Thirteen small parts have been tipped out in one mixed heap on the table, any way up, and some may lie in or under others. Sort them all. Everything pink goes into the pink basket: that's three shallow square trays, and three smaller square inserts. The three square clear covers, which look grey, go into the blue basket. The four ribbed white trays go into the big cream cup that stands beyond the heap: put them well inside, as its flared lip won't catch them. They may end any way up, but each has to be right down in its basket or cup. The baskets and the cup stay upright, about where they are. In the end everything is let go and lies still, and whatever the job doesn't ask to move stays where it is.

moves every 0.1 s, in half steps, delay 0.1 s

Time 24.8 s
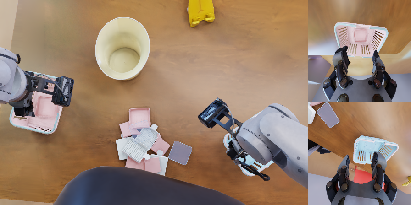C579 R554729268500600500572500569068e610640220 L424732297500600501487501401069e371624260

R428506491500480500500
R427516487500480500500
R429522487500478500500
R430530486498478501500
R436534488498480501500e454512548
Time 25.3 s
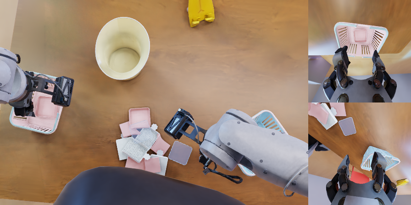C579 R537732266500600500558500581068e602643230 L424732297500600501487501401069e371624260

R463522493500488500500e470498533
R473522496499488498500
R471528498499488498500
R466530494500488500500
R478518493498492501500
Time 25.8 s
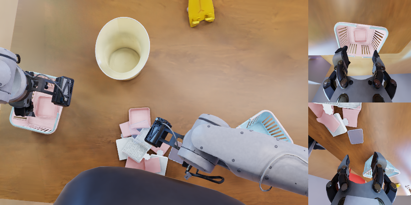C579 R527739264500600500549500587068e594646237 L424732297500600501487501401069e371624260

R485516495498494501500
R487518499500494500500
R486518497500494500500e482500513
R488514496500494500500e483498513
R493512498
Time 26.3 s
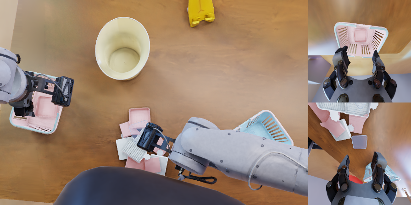C579 R523744263499600500544500590068e590648240 L424732297500600501487501401069e371624260

R494510500499496498500
R491512499499496498500
R491512499500494500500
R495508498
R499504498
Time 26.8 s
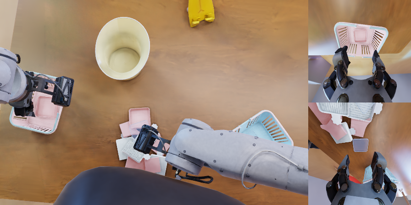C579 R521746263500600500540500592068e588649241 L424732297500600501487501401069e371624260

hold
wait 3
R500518500
R500536500
R501546497
R499546498
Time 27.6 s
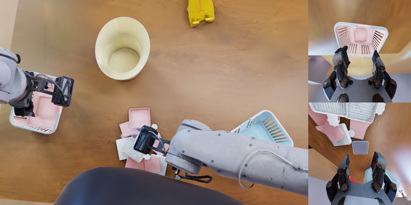C579 R521751264500600500540500592068e587651241 L424732297500600501487501401069e371624260

R499536498
R499526496
R499518498
R499514498
R500506500500502500467
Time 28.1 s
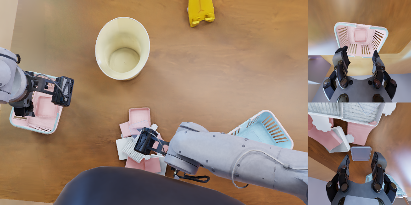C579 R521758263500600500540500592068e584655241 L424732297500600501487501401069e371624260

R500502500500502500467
R500500500500500500479
R500498500500500500485
R500498500500500500485
R500498500500500500485
R501482502
R501468502
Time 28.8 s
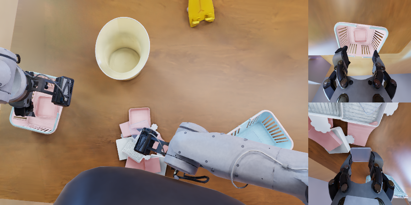C579 R521758263500600500540500592051e585655241 L424732297500600501487501401069e371624260

R501442504e521482494
R501424502e525474493
R498438505
R500462504
R503484501
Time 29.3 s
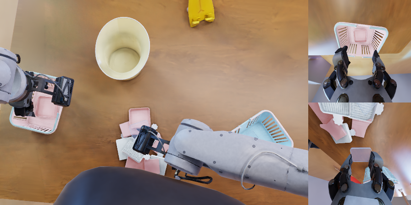C579 R521745263500600500540500592051e588650241 L424732297500600501487501401069e371624260

R501494502
hold
hold
R521476505500510500490
R543454507500518500490
R560448511502522499490
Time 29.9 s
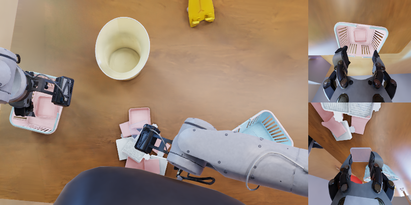C579 R523741263500600500544501590051e591648239 L424732297500600501487501401069e371624260

R564452510502522499490
R566460509500522500490
R568466510500522500490
R571474511502522499490
R572480509502520499490e537470458
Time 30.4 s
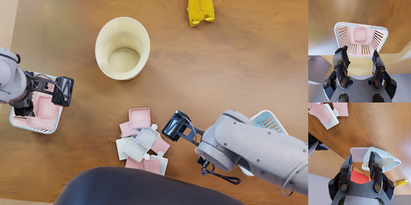C579 R539731265500600500560500580051e603641230 L424732297500600501487501401069e371624260

R574488508500520500490e534474459
R576494509500520500490
R575502510500522500490
R573510506500522500490
R569524506500522500490
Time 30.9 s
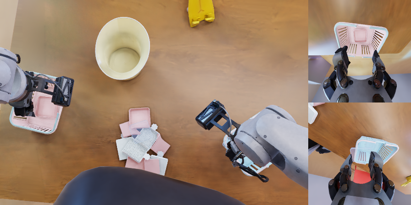C579 R557729268500600500573500568051e610637220 L424732297500600501487501401069e371624260

R566534505498522501490
R551550500497514499490
R540560499499506498490
R520540497
R511536496
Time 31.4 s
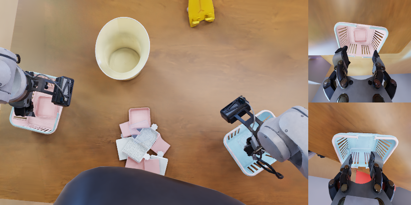C579 R570739269500600501581500559051e612639215 L424732297500600501487501401069e371624260

R504542500
R504544494
R502530495
R501524497
R499522498
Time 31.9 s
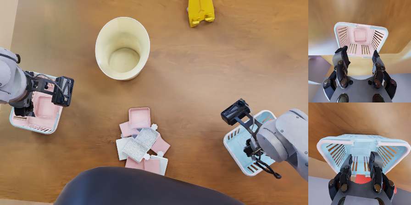C579 R571747269500600501581500559051e611643216 L424732297500600501487501401069e371624260

R499522496e496520500
R499518498e497518497
R499516496
R499516498
R498516501
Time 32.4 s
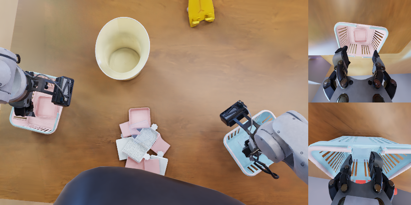C579 R571752269500600500581500559051e610646216 L424732297500600501487501401069e371624260

R497512499
R499506498498500501514
R499504498498500501509
R499502498500500500506
hold
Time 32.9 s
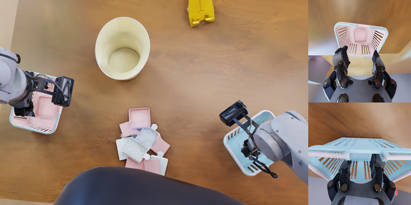C579 R571754269500600500581500559059e609646217 L424732297500600501487501401069e371624260

hold
hold
hold
R502482499
R500464500
R493434505
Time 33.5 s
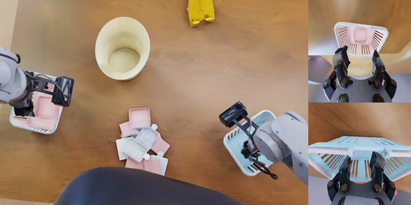C579 R571752268500600499581500559059e610645217 L424732297500600501487501401069e371624260

R488412507
R471414513503492501500
R454426515503484501500
R439452513503474501510
R432470513504468500510e483500534
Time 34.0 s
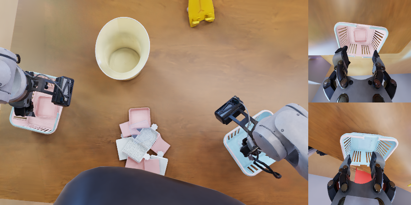C579 R564734269500600500576500564060e611639217 L424732297500600501487501401069e371624260

R430488512502466499506
R427498511503466501500
R429506510502466499500
R427508506500466500500
R427510506500466500500
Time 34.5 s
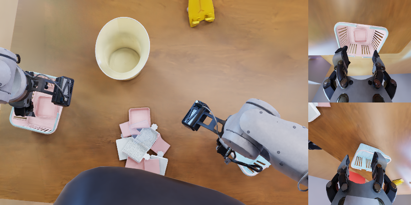C579 R547733272500600502554498584068e605640227 L424732297500600501487501401069e371624260

R430510508502466499500
R428510508502466499500
R428510508500466500500
R428510508500466500500
R428510508502468499500
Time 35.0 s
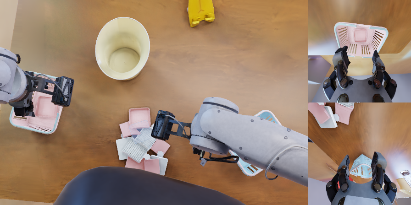C579 R530735274500600503527497596068e594643238 L424732297500600501487501401069e371624260

R428510508502468499500
R427510506502466499500
R428510508502466499500
R427510506500466500500
R456506504500480500500
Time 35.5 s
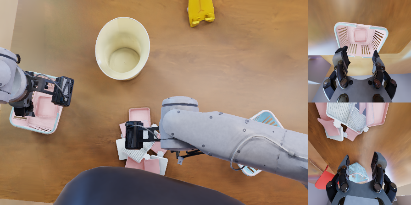C579 R513738277499600504498496600068e581645247 L424732297500600501487501401069e371624260

R463506504502484499500
R461508504502480499500
R454506503501480502500
R473504502500488500500
R479502502500490500500
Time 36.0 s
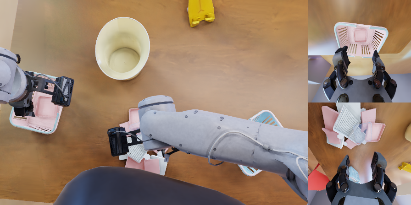C579 R504739278498600505481495598068e573646251 L424732297500600501487501401069e371624260

R479502502500490500500
R477502502500490500500
R482504503502492499500
R484502502502492499500
R485502499500492500500
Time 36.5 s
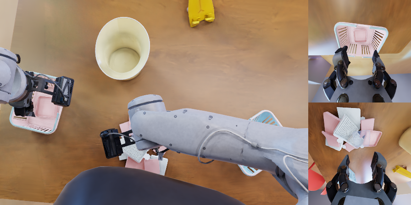C579 R499740278498600505474495596068e568646252 L424732297500600501487501401069e371624260

R484502502500492500500
R485502501500494500500
R489502500
R496500500
hold
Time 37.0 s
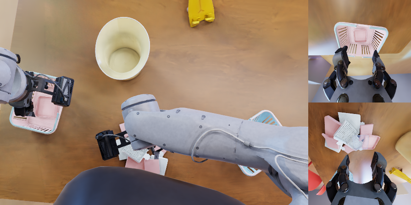C579 R496740279498600505470494595068e566647253 L424732297500600501487501401069e371624260

hold
R500520500
R498538501
R499550498
R499548498
R499538498
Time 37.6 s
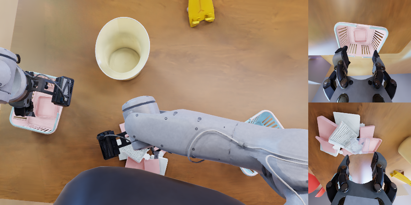C579 R496747279498600506469494595068e564650252 L424732297500600501487501401069e371624260

R499526498
R498518501
R500514500
R499506498500500500467
R497502499500500500467
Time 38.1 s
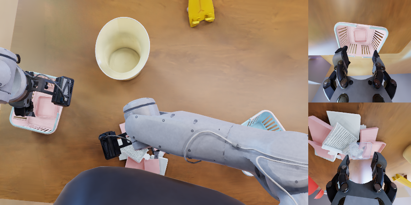C579 R496753279498600505470494595062e562653251 L424732297500600501487501401069e371624260

R497500499500500500479
R498498501500500500483
R500498500500500500483
R500498500502500499483
R500482500
R500468500
